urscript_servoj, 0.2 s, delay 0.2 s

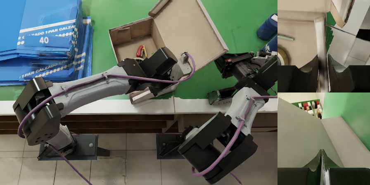R joints -47 71 39 -6 -59 57, 300 -316 188, 90 29 -31, -30 -9 -95, 0. L joints -59 98 72 -28 6 8, 206 -136 104, 21 -56 -80, -93 -36 1, 15. Camera -50 -43 796, 32 0 -95, -1 -100 0
servoj([-0.8202, 1.2339, 0.6820, -0.1115, -1.0347, 0.9867]) # right
rq_move(255) # right
servoj([-1.0280, 1.7182, 1.2639, -0.4858, 0.1130, 0.1331]) # left
rq_move(210) # left

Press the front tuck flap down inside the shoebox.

servoj([-1.0273, 1.7159, 1.2512, -0.4838, 0.1076, 0.1363]) # left
rq_move(220) # left
